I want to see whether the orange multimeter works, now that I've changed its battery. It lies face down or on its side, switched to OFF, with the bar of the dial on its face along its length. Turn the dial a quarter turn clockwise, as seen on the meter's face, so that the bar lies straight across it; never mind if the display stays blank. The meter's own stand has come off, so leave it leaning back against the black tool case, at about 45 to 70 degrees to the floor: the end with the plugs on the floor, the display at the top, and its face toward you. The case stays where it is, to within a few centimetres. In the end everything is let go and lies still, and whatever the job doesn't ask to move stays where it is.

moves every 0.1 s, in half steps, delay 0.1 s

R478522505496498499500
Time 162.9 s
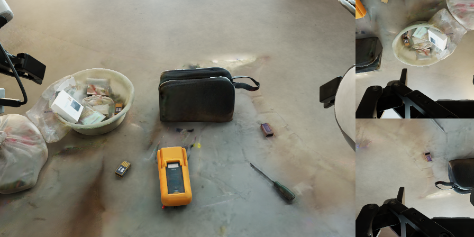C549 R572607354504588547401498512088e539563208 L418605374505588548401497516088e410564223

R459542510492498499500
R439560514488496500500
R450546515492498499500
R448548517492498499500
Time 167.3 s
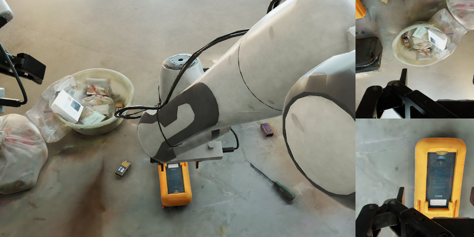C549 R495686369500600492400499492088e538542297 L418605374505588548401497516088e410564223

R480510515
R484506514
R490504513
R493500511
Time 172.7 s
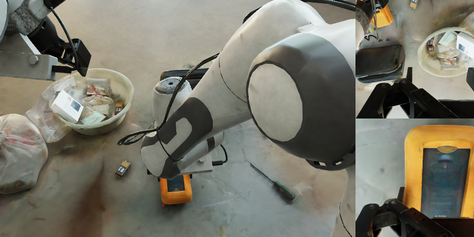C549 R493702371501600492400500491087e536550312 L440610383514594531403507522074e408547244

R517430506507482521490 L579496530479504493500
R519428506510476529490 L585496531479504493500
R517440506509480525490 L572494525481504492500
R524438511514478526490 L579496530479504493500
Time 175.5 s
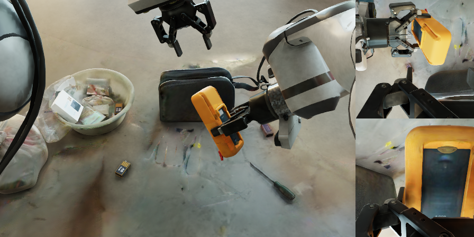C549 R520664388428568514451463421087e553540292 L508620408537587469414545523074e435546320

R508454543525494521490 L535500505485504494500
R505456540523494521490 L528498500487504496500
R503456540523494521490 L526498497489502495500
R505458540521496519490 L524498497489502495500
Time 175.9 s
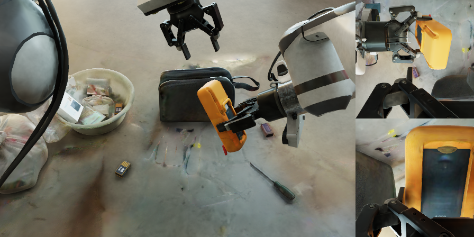C549 R522661390423563515456466417087e555540293 L512622409538585463415548522074e437549326

R505458540521496519490 L522498495489502495500
R505458538520496517490 L521498493489502495500
R505458538520496517490 L521498493491502495500
R503460536518498516490 L518496496494502497500
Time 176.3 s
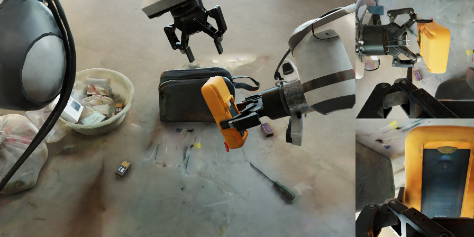C549 R524659391420558516460469414087e557541294 L514625409539583460416550521074e439551328

R501464534516500514490 L512490496494502497500
R498468531514502512490 L510488497
R498470529514502512490 L508486497
R498470529511502511490 L506486497
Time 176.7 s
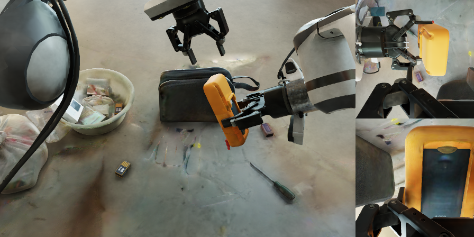C549 R525658392419556517461470413087e558541295 L515626409539582459416551521074e439552329

R497470527511502511490 L506486497
R499476524509502509490 L504488499
R498484516507500505490 L504492499
R497492508 L502496500
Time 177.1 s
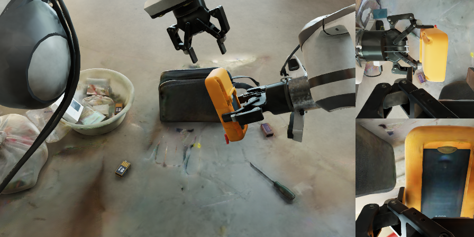C549 R525654395417552520462472412087e558541295 L516624408540581457417552521074e439552330

R496498503
R496500501
R496502499
hold
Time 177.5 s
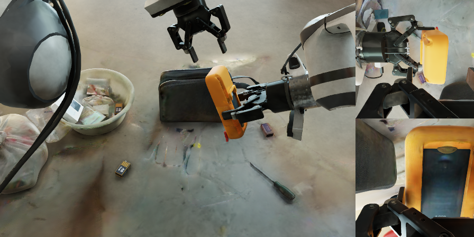C549 R524654396416551520462473411087e559541295 L516624408540581457417552520074e439553330

hold
hold
hold
L507520489504498499487
L513536478508496499487
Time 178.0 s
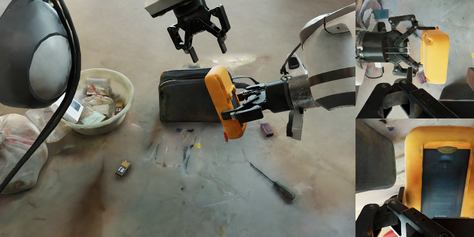C549 R524654396416551520463473411087e559541295 L516624408540581457417552520074e439553330

L515540478508494499489
L514542472508496499500
L512536472508498499500
L511532474508498499500
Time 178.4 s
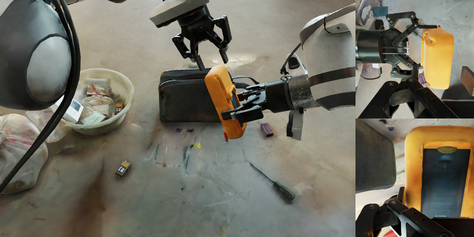C549 R524654396416551520463473411087e559541295 L519629406541581458417552519061e440552329

L509528477508500499500
L505522479508500499500
L504520481508500499500
L504518483508500499500
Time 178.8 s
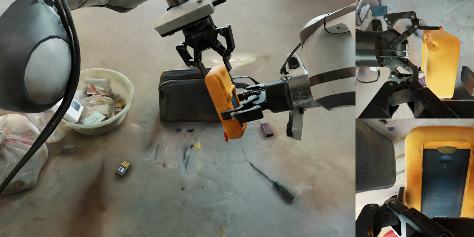C549 R524654396416551520463473411087e559541295 L521633404541581458416552518061e440552328

L504518483508500499500
L504518483508500499500
L502516486508502499500
L500510488508502499500
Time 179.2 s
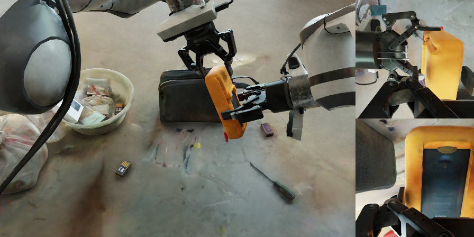C549 R524654396416551520463473411087e559541295 L522635403541581458416552518061e440551328

L497506490508502499500
L497504492508500497500
L495504495508500497500
L495504493508502499500
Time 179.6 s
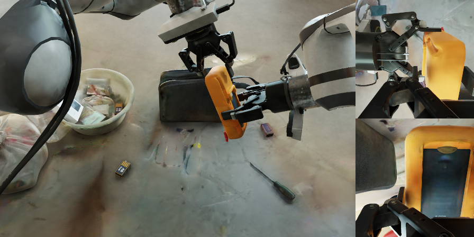C549 R524654396416551520462473411087e559541295 L523636402541581458416552518061e440551328

L495502493506502499500
L495502493
L496502497
L496502501
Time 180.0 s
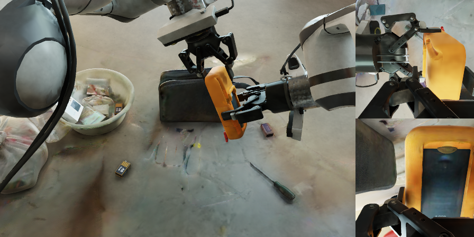C549 R524654396416551520462473411087e559541295 L523636401541582460417552520061e440550326

hold
hold
hold
hold
